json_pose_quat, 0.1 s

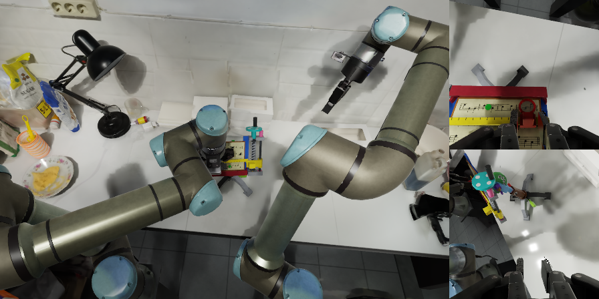R 535 -360 399, -38 39 -84, 71 -46 -54, 24. L 374 17 273, 21 3 -98, -13 99 1, 27. Camera -96 -38 1053, 56 2 -83, 6 -100 2
{"right": {"position": [0.535, -0.360, 0.399], "rotation": [0.274, -0.850, -0.443, 0.081], "gripper": 0.024}, "left": {"position": [0.374, 0.017, 0.273], "rotation": [0.107, -0.067, 0.992, 0.010], "gripper": 0.027}}

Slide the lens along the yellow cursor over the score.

{"right": {"rotation": [0.273, -0.850, -0.443, 0.081]}, "left": {"position": [0.375, 0.017, 0.270], "rotation": [0.107, -0.067, 0.992, 0.011]}}
